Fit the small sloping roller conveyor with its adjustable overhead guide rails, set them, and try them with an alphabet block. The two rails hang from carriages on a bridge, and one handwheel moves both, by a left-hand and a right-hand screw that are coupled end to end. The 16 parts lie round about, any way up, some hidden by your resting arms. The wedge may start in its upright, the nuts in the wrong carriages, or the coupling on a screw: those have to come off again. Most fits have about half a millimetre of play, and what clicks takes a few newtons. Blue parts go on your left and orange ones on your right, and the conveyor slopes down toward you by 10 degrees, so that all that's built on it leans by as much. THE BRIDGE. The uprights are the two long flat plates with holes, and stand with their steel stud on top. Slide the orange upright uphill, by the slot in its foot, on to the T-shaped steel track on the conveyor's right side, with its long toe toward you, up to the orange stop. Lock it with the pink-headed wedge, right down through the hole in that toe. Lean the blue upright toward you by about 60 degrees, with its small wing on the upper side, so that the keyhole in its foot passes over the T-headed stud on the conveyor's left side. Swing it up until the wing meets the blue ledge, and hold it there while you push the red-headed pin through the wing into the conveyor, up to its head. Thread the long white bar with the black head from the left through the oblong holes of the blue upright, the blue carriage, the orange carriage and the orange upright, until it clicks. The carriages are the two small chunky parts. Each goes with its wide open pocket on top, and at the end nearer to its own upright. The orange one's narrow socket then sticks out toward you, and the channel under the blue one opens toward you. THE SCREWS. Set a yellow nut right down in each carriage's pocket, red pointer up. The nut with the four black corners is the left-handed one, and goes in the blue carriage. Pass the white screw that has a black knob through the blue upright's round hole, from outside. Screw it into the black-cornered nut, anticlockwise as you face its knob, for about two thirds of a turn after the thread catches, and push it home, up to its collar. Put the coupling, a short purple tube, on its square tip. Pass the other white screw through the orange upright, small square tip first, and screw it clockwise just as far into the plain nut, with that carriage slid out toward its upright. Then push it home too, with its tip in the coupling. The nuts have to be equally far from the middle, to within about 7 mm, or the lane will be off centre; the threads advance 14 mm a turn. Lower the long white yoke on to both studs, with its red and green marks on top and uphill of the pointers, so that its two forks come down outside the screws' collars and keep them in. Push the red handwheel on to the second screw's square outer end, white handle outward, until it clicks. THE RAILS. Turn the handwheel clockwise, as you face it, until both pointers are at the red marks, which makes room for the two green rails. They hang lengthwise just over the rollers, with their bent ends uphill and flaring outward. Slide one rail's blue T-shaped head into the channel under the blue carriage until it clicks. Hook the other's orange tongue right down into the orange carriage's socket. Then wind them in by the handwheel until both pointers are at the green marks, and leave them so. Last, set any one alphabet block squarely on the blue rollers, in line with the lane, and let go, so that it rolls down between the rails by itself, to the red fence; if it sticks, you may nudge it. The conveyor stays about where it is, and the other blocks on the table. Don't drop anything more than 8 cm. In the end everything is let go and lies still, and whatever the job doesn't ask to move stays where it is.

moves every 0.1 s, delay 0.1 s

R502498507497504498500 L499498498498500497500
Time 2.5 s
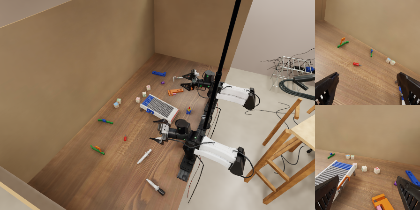C546 R543707521403502522522495597092 L490713411405510531523456587091

R504496514495508496500 L498495495497500494500
R507491522492512494500 L495489488495499489500
R510483529490516494500 L494476485494499489500
R512480533488519493500 L492473483493498488500
R512481533487520492500 L491474482492498488500
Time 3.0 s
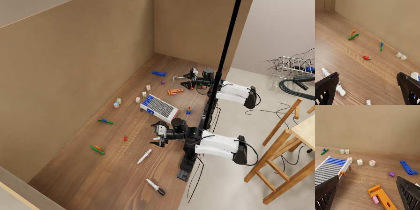C546 R545708528407517533534502594092 L488715404408533522507460591091

R514481534488521492500 L490475481491498487500
R515481535488522492500 L490475480491497487500
R516481535489522492500 L489474480492498487500
R517481535489522492500 L488474478492497487500
R518482535490522493500 L486475475492496486500
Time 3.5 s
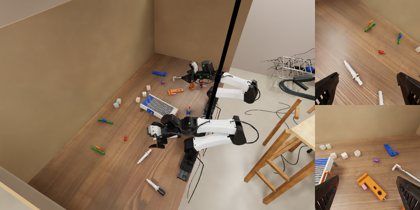C546 R551706540423541550558509581092 L486712393421561509488471595091

R519482534490522493500 L486476472491495486500
R520483533490522493500 L486477471490494486500
R520482532490522493500 L487476470489494486500
R521483532491523493500 L486476470489494487500
R522483532491523492500 L486477470489493486500
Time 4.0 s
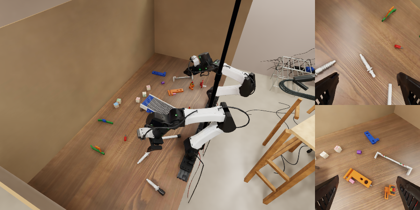C546 R561704551449563558580510559092 L482708383446584497474487596091

R524484531492523492500 L488480475491495489500
R522484529493521493500 L489483479492496493500
R518485523496517496500 L493485484494497497500
R515486520498514497500 L495487489495498500500
R514487517498513497500 L496488492496499502500
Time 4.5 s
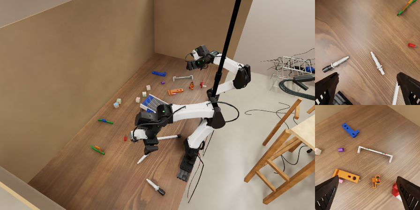C546 R567703558468574559591507541092 L480706378457590490469496595091

R512487516498512497500 L496489493497499502500
R511488515498510497500 L496489494497499502500
R510488514499509498500 L496490494497499503500
R509489513500508498500 L498492495498499502500
R509489511499508498500 L499495497
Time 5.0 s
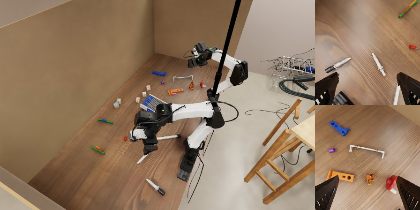C546 R571702562478580556595504532092 L480704377457589488469497595091

R510490511499508498500 L499496498
R508490511500507498500
R506490509501506499500
R504490507502504500500
R504490507503504501500
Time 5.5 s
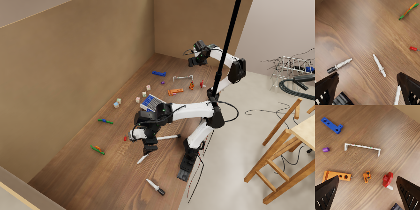C546 R573703563483583553596501528092 L479703376456589488468498595091

R503489506503504501500
R503490506503503501500
R502492505503503501500
R502496503
R501497502
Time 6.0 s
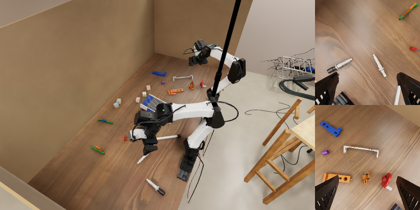C546 R574701564485582556597501525092 L479703376456589487468498595091

R500498501
hold
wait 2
R489497494500495500500 L507497513500506501500
R479496488500491500500 L513494526500511503500
R469493480500487500500 L519491537501514504500
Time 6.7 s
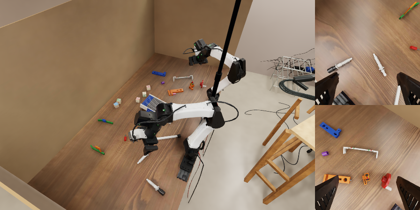C546 R570699563481581556596501530092 L481701380453588490474497596091

R466494474499485500500 L524494541501515503500
R471495476498487499500 L522501535501512500500
R473495474498487499500 L520501534501511500500
R472495472499486499500 L519497534501511501500
R472495470499486499500 L520494534500510502500
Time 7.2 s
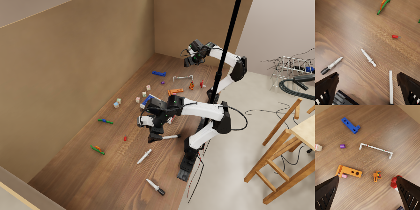C546 R559696554471581551588502547092 L488696394449586500493496600091

R475494468499486499500 L519491533501510504500
R476495467499486498500 L518487533501510505500
R478495467499486498500 L517485532501510506500
R479495465499485498500 L518483532502510506500
R481495463499485498500 L518483532502510506500
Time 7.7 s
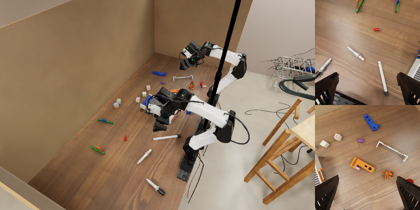C546 R548692538460581543575502566092 L497692411446583513516496599091

R483494464499486499500 L517485530502509505500
R486495464499486499500 L517487532501510504500
R489495463500486498500 L517490533500511503500
R489495462500485498500 L516491536499512503500
R491495463500486498500 L513494530498510502500
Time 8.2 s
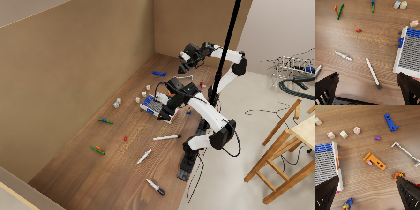C546 R542688523452581533559502581092 L505687426447581525538496593091

R494497467500487498500 L509494523499507502500
R497498471500489498500 L507494516499505502500
R498498476500491498500 L506495513500504502500
R498499481500493498500 L504497511500503502500
R499500484500494498500 L502499507
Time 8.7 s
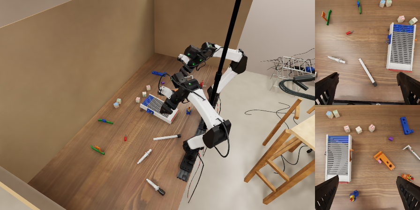C546 R540686514448581526548502588092 L508685432448581528545498589091

R500501486501495498500 L500499505
R501501487501495498500 L499499504
R501501488501495498500 L499500503
R501501489500495498500 L500500503
R501501489500495498500 L500500503
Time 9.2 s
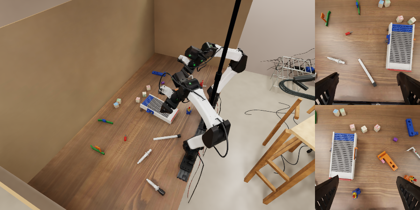C546 R540685509447581524543502590092 L509685432448581528546498589091

R501502490500496498500 L500500503
R501503491500496497500 L499500502
R501504494500497497500
R500503495501498498500
R501503495501498498500
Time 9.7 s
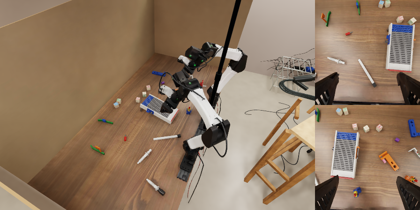C546 R540685508446581522541502591092 L508685433447580528545498589091

R501503496
R501503498
R500502499
hold
hold
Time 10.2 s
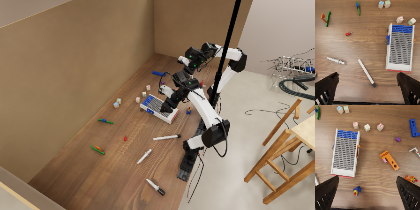C546 R540685507447582522540501592092 L508685433447580528545498589091

hold
R499515503499494495491 L494510497497501497500
R498528507498489491491 L487521495495502495500
R497541511498484487479 L480529488494503493500
R497547512498481485483 L479537483493505491500
R497539508498482488492 L485532486494507491500
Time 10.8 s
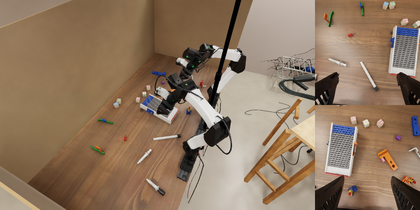C546 R539695513455587518532497595067 L499690429448582524541499591091

R497537507498483489482 L487531485495507492500
R497537509497484489483 L485532483497506492500
R498537510497486489492 L485532481497504492500
R498539511497485489483 L486531479498504493500
R498538512496485490483 L486531477499504494500
